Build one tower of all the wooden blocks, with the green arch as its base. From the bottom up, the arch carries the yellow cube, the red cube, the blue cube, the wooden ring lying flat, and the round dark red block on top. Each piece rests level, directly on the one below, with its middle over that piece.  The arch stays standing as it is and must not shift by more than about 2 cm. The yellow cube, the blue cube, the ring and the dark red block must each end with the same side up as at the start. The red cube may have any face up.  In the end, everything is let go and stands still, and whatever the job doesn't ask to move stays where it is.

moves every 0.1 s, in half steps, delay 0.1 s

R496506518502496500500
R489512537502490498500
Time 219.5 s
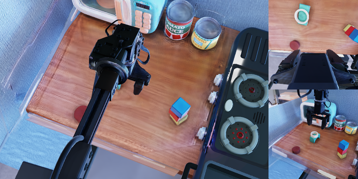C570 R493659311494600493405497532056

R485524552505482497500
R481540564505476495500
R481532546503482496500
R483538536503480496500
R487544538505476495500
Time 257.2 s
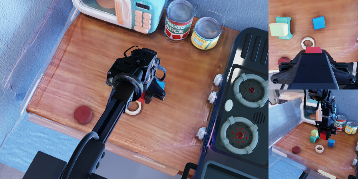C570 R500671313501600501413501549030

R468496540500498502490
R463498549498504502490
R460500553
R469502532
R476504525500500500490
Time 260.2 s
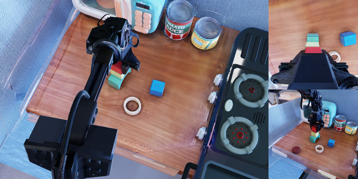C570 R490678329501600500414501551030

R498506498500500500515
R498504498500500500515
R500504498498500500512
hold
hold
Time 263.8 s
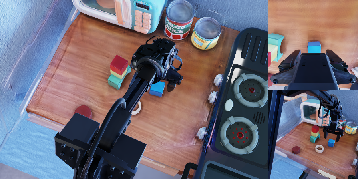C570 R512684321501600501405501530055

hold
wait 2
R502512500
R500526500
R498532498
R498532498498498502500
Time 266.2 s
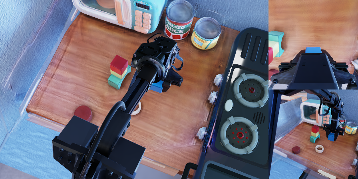C570 R511676319499600497408500538030

R433408531504516499490
R423442532502510498490
R427474528502506498490
R438488522500504500490
R462490513
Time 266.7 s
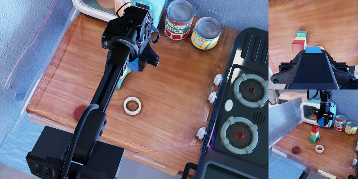C570 R496664326500600499413501549030

R472504510
R477512509500502500490
R475514509500504498490
R477512509
R481508507
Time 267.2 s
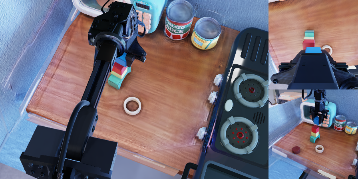C570 R492665328501600501414500551030

R486512502
R490514501
R492514503
R492514503
R492510501
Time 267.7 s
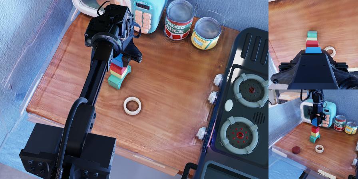C570 R491668329501600501414500551030

R492504501
R494500501
R494500501
R494500501
R494500501
R494500501
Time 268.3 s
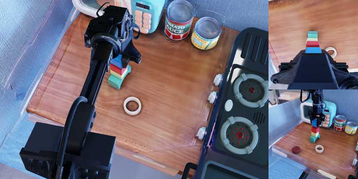C570 R490669329500600501414500551030

hold
hold
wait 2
R508504497
R512508498
R514510498
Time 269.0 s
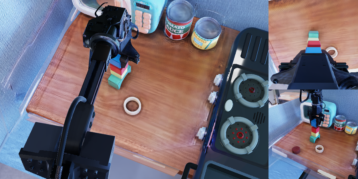C570 R490669329500600501414500551030

R514510498500500498490
R510510497
R510508497
R510506497498498500515
R508502499500498500515
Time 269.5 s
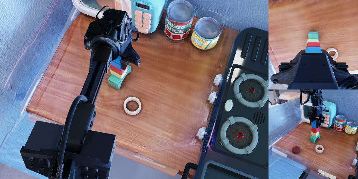C570 R490671329500600501414500551031

R510502499500500498513
R508500499
R508500499
R506500497
R506500499
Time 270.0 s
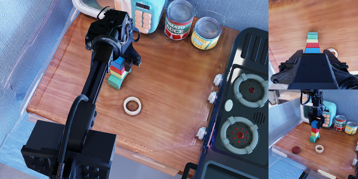C570 R491672329501600501414500551044

R504480499500500500511
R502460500500500500511
R500434502500498500507
R502418502
R491426479504494499500
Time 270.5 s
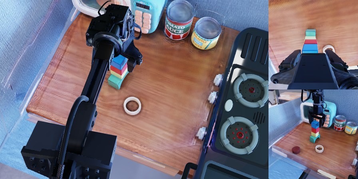C570 R491664328500600497414502550054

R480446455504486501500
R480462455502488500500
R494500457500486500500
R505534452500482500500
R510542455500484500500
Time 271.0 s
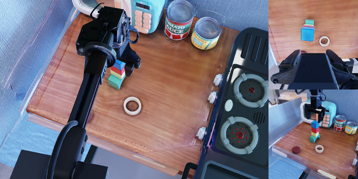C570 R489661318500600499408501539055

R515546466500484500500
R520554473500484500500
R520556475498484500500
R521556483498486500500
R518556488500488500500
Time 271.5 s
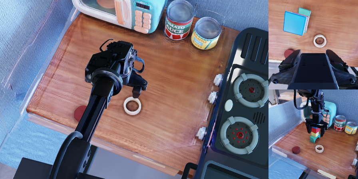C570 R493672312501600502403501524055

R516552488498488502500
R509528491498494502500
R507522495498498500500
R506526499500496500500
R506528497498494502500
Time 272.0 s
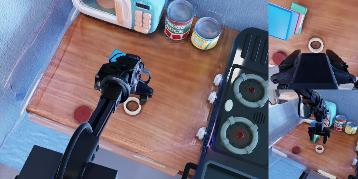C570 R496681311501600501402501517055

R505524495
R504518499500498500500
R502516498
R502514498
R504516499500498500500
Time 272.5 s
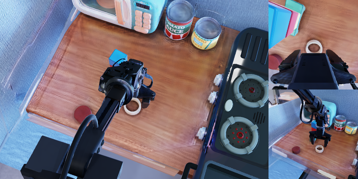C570 R497686310501600501401501515055

R504516499
R502510498
R500504500
hold
hold
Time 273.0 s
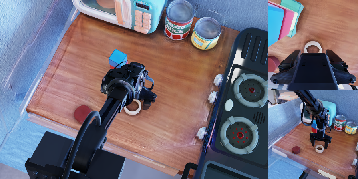C570 R498688310501600501401501515055

hold
R500512498
R498522498
R497526495
R498524498
R498518498
R498514498
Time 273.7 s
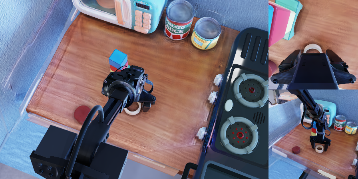C570 R498693310501600501401501515055

R500508500498500500460
R500504500500500500460
R498500500500500500460
R500500500500500500460
R500500500500500500460
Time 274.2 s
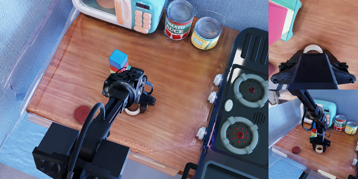C570 R498694310501600501401501514041

R498500500500500500460
R498480500
R500458500
R500430502
R499406508502498500490
R498390516504494499490
R495382523506492499490
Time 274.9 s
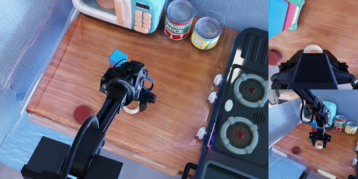C570 R497680309500600497401500513041

R487382535506492501490
R480388544504492501490
R472424555504492499490
R465460560504492501490
R466478552502492500490
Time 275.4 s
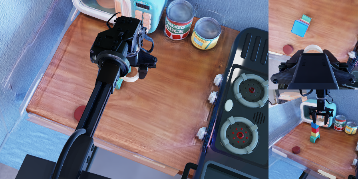C570 R495656319502600502400502506041

R478496527
R481506522
R483514522
R483516522
R483514520
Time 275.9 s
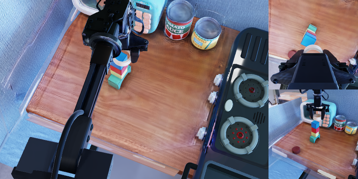C570 R492658326502600500400502505041

R485508518500498502490
R488508512
R491510507
R493512505
R493512505
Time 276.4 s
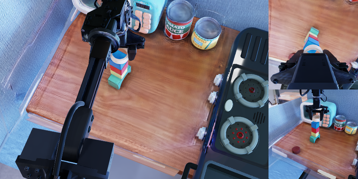C570 R491661328502600500400502504041

R491510505
R491504505
R494500501
R494498501
R494498501
R494498501
R494498501
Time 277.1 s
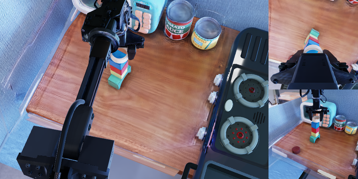C570 R490662329502600500400502504041

hold
hold
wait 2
R498506500
R496512497
R498512498
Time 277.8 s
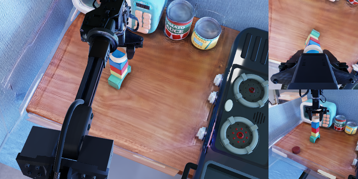C570 R490663329502600501400502504041

R498512498
R500510498
R499510496
R500506498498500500515
R500506498498500500515
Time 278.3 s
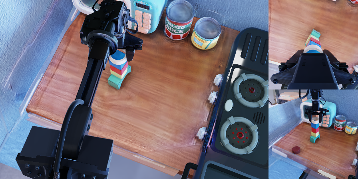C570 R490664329502600501400502504041

R498504498498500500513
R500502498
hold
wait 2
R500482500
R500462498
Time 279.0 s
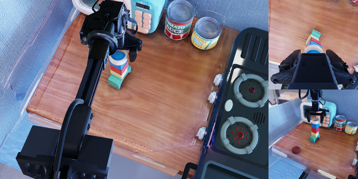C570 R490664328501600500400501504054

R512452473
R523444453
R513460435
R500488427
R493500432
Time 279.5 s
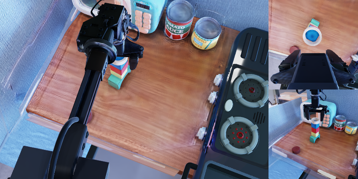C570 R489658317501600497400501505055

R481516447
R472532456
R467538459
R462544468
R459548476
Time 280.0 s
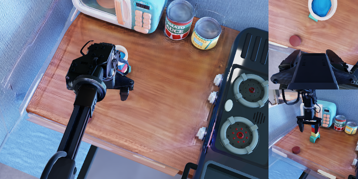C570 R484666306501600499400501505055

R458550480502496500500
R458552486
R461550492
R466544495
R478528497
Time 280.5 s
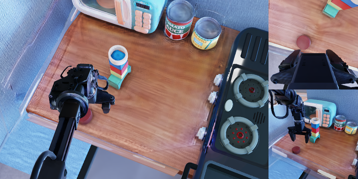C570 R474678303500600502400500505055

R484524500
R483524504
R484524502
R486520500
R490516501
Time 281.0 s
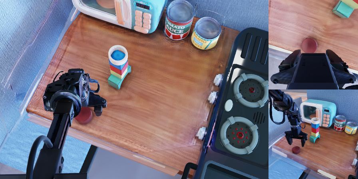C570 R470683304500600501400500504055

R492514501
R494514503
R494516501
R494514501
R496510501
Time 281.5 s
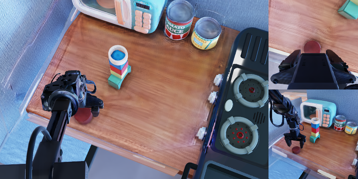C570 R469686305500600501400500504055

R498504500
R500502500
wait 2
R502514500
R502526498
R501530494
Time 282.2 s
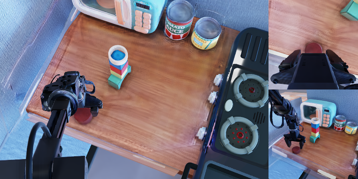C570 R468689305500600502400500504055

R501528496
R500520498
R502516498
R502508498500498500460
R502504498498498500460
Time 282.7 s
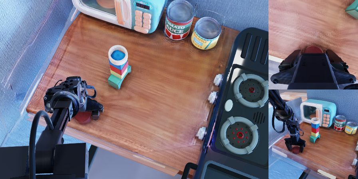C570 R468694304500600501400500504042

R500500500500498498460
R500500498500500498460
R502500498500500500460
R502500500500498500460
R500482500
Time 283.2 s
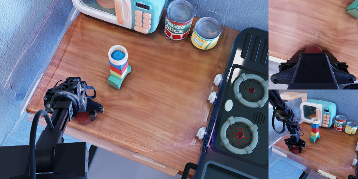C570 R468694304500600501400500504040

R500462500
R505434505
R508414513
R513400524
R520392531
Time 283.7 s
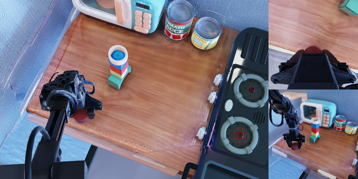C570 R469681304501600497400501503040

R529394538506502503490
R538398546506504503490
R549412553
R556424560
R554448560
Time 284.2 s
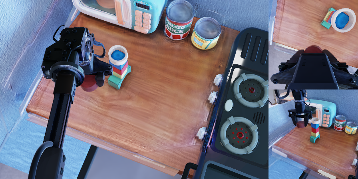C570 R478656316502600501400502502040

R549480551
R541492540
R525496522
R520504517
R518510519
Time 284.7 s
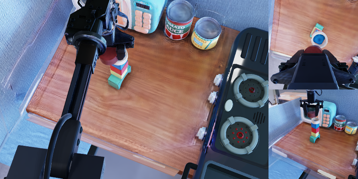C570 R486654325502600501400502504040

R518510517
R516508514
R512504512
R509506507
R506510503
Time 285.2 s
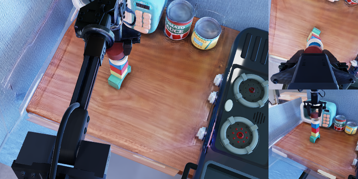C570 R489656328502600500400502504040

R506510503
R504512503
R504508503
R504502501
hold
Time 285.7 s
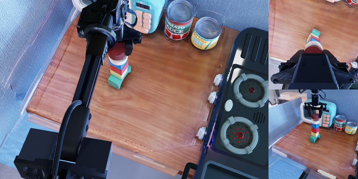C570 R489658329502600501400502504040

hold
hold
hold
hold
hold
hold
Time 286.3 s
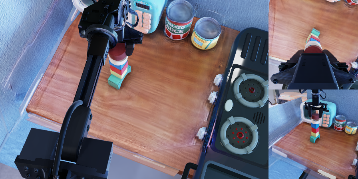C570 R490658329501600501400501504040

hold
R496504499
R492510501501500496490
R492510501
R492508501
R494508499
R494508499
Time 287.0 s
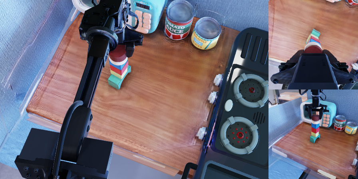C570 R490660329501600502400501504040

R494504499498500498515
R496502499498500498515
R494500501498500498513
R496500501
R496500499
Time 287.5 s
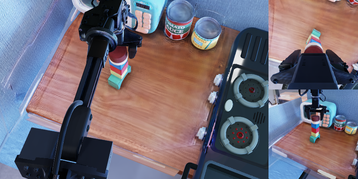C570 R489661329501600501400501504054

hold
hold
R500480502
R500464500
R498446488
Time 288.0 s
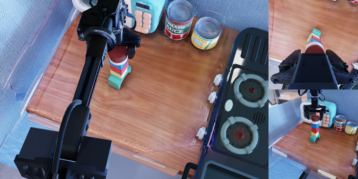C570 R489659329501600499400501504054

R495434475
R493438461
R490444454
R492458458
R493470467
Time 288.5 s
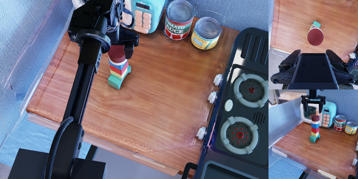C570 R487647321502600500400502504054

R497482481
R499490492
R501498494
R501498494
R499498496
R499498496
hold
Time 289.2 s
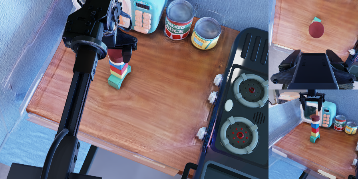C570 R487645319502600500400502504054

hold
hold
hold
hold
hold
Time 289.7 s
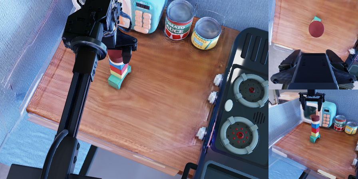C570 R487645318502600500400502504054

hold
hold
hold
hold
hold
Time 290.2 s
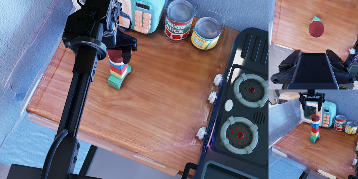C570 R487645318502600500400502504054

hold
hold
hold
hold
hold
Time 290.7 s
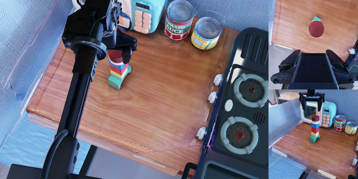C570 R487645318502600500400502504054

done
